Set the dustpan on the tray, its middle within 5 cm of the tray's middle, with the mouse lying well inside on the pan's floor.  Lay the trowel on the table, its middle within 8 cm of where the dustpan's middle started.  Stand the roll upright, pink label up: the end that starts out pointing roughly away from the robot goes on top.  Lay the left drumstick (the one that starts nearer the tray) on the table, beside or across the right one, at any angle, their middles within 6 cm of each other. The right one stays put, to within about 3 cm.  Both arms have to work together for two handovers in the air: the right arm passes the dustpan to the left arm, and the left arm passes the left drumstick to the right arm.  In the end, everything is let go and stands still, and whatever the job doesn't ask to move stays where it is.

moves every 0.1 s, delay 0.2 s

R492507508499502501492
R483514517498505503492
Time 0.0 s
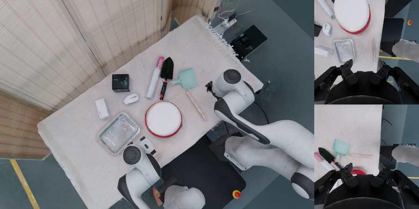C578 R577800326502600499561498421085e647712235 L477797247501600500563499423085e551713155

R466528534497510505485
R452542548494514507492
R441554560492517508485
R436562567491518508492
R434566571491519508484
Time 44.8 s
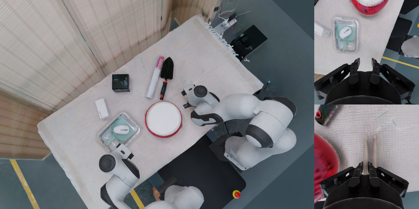C578 R554864328500600500586500551015e606711281 L452811238501600499578499438040e539707168

R494506507500497499490 L499501502
R495504507 L498501503
R495504506 L498501503
R495504506 L498501503
R495504506 L498501503
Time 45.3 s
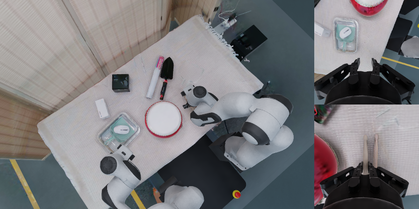C578 R554865329499600501585500552015e604712283 L453810237501600499578499438040e541708166

R496505506 L498501503
R496505506 L498501503
R496505505 L498501503
R497505504 L498502502
R497505504 L499502502
R497505503 L499502502
R497505503 L499501502
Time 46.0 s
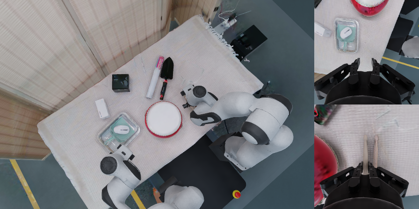C578 R553865329499600501585500552015e603712283 L452810237500600500578500438040e541708166

R497505503 L499501502
R497505503 L499501502
R497505503 L499501502
R497504503 L499501502
R498503502 L499501502
R499502501 L499501502
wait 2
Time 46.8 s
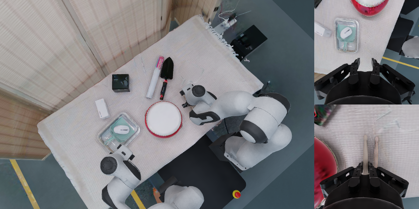C578 R552866331500600501585500553015e602713285 L452810237500600500578500438040e541708166

R500499498
R500498498
R500498498
R501498499
R501498499
R501498499
R501498499
R501498499
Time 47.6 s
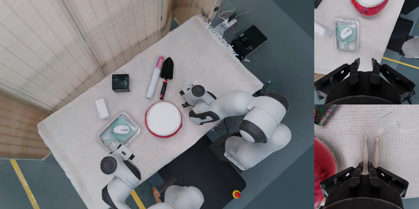C578 R552867331500600501585500553015e602713285 L452811238500600500578500438040e540708166

R501498499
R500498499
R500498499
hold
hold
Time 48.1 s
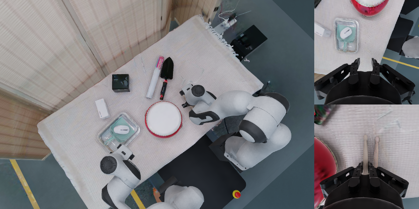C578 R552867331500600500585499553015e602713285 L452811238500600500578500438040e540708167

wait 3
R499500499
R498502498
R497504498
R497506498
R498507498
R498508499
R499508500
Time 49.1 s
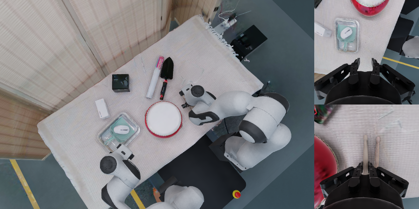C578 R552867330500600500584499554015e601713285 L452811238500600500578500438040e540708167

R499508500
R499507500500501500514
R498507500500501500511
R498507501500501500511
R498507501500501500505
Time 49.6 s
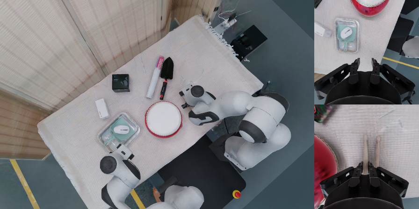C578 R552867330501600500584499554021e601713285 L452811238500600500578500438040e540708167

R498495501
R498483501
R487466512500508500500
R475449522500514501500
R459444537501524501508
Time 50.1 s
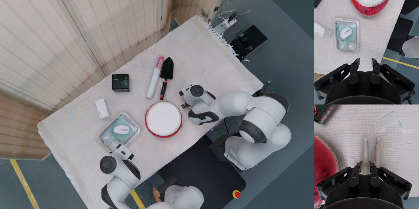C578 R551865330502600499584499554026e602713284 L452811238500600500578500438040e540708167

R447447548501531502508
R439459554500535502516
R435472557499537501508
R431487560498538501516
R427500562497539501508
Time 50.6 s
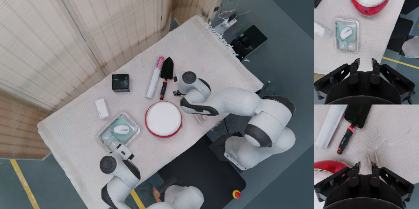C578 R535843347501600502597499523042e603712283 L452811238500600500578500438040e540708167

R437523553497533501516
R448541543497526501508
R466550526497517500508
R480551513497511500500
R488536505498507501500
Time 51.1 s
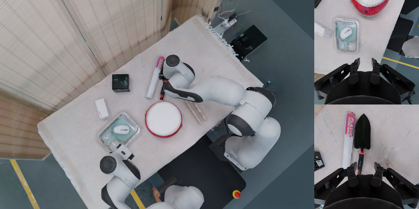C578 R516845365501600501599499488058e591721293 L452811238500600500578500438040e540708167

R491520502499505502500
R492508502500504503500
R492502502500504503500
R492502501500504503500
R494503500500504503500
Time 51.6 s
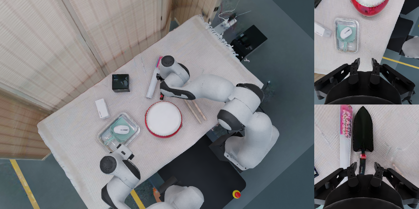C578 R514854366503600500599497486058e585727298 L452811238500600500578500438040e540708167

R494504500500504503500
R495504499500504503500
R495504500500504503500
R495504500500504503500
R495504500500504503500
R495504499500504503500
R495504499500504503500
R496505499499504502500
R497505499499503502500
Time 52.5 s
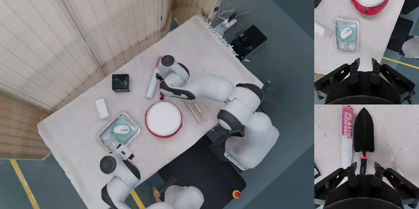C578 R514853366502600500599498485058e585727298 L452811238500600500578500438040e540708167

R497505499499503502500
R497505499500503502500
R497505499500503502500
R497505499500503502500
R498505499500503502500
R498505499500503502500
R499505499
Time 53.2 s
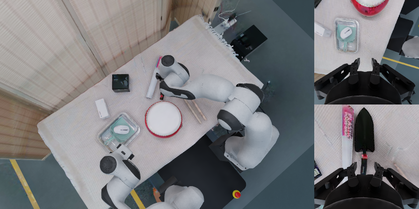C578 R513853366501600500599499484058e585727298 L452811238500600500578500438040e540708167

R499505499
R499505498
R500505498
R500505498
R500504498
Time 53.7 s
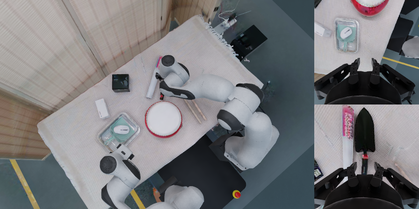C578 R513853367500600500598500483058e585727298 L452811238500600500578500438040e540708167

R500504498
R500503498
R500510499499499500500
R500516500499498500500
R499524500
R498530501
R498531501
R498529501
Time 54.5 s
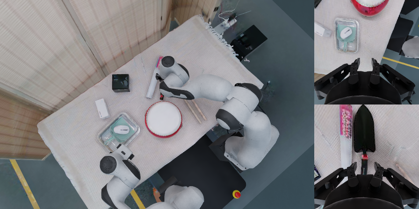C578 R513858366501600500598499482058e584729299 L452811238500600500578500438040e540708167

R497522502500497501500
R496516502500497501500
R496510503500497501500
R496507502
R496504503500497501460
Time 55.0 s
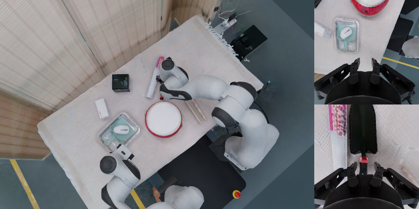C578 R514867366501600500598499482058e581733302 L452811238500600500578500438040e540708167

R496503503499497501460
R496502502499497501460
R496502502499497501460
R496502502499498501472
R496503502499498501472
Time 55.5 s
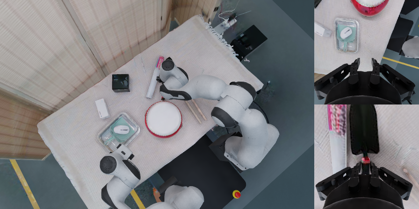C578 R513868366501600500598499483028e581733302 L452811238500600500578500438040e540708167

R496491502499498501472
R496479502
R513466502499508501490
R530455500499517500490
R551458498499528500490
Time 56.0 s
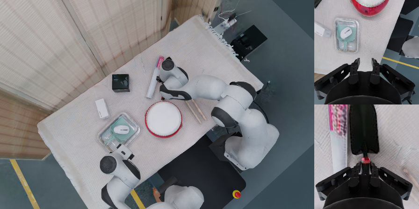C578 R513866367500600501598500482028e582732301 L452811238500600500578500438040e540708167

R566466493499534500490
R566482488498533500490
R559495486498529500490
R540508487499520501490
R524516489500513501490
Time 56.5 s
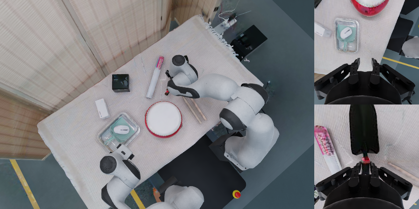C578 R531858369501600500584499446028e588725297 L452811238500600500578500438040e540708167

R511516492500507501490
R504514495500503501490
R500509498
R498505499
R497502499
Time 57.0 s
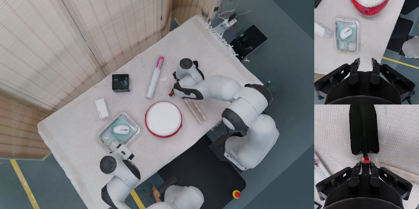C578 R538864366502600500578499438028e590723297 L452811238500600500578500438040e540708167

R497500499
R497499499
R497499499
R497500499
R498500499
hold
